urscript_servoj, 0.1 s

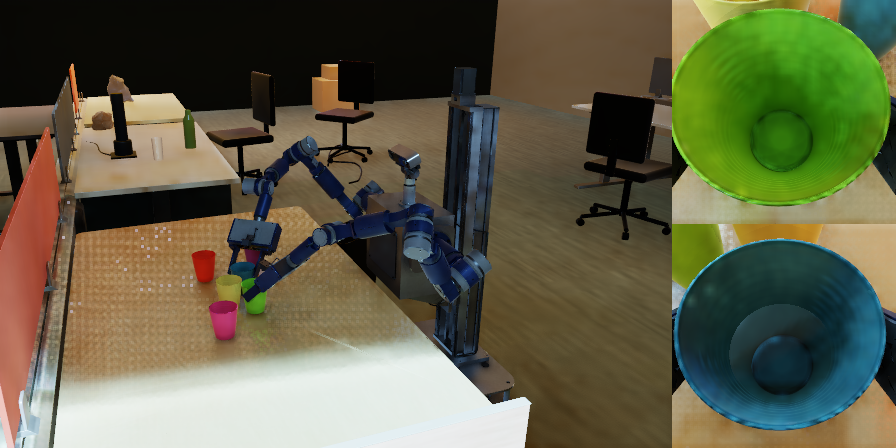R joints -129 -84 145 -78 146 37 -1, 612 -11 67, 44 57 -70, 80 -60 0, 77. L joints -55 66 46 -105 -130 22 -8, 601 122 64, 49 -53 -69, -73 -68 0, 73. Torso joints 185. Base. Camera 915 1703 854, -31 -89 -34, -94 33 0
servoj([-2.2526, -1.4716, 2.5385, -1.3678, 2.5469, 0.6380, -0.0171]) # right
rq_move(27) # right
servoj([-0.9658, 1.1496, 0.7999, -1.8320, -2.2756, 0.3923, -0.1436]) # left
rq_move(38) # left
set_torso([0.185])
set_base([0.000, 0.000, 0.0000])

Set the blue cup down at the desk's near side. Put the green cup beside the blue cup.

servoj([-2.2520, -1.4716, 2.5391, -1.3623, 2.5493, 0.6498, -0.0162]) # right
rq_move(103) # right
servoj([-0.9659, 1.1496, 0.7914, -1.8279, -2.2791, 0.4093, -0.1416]) # left
rq_move(103) # left
set_base([0.000, 0.000, 0.0001])
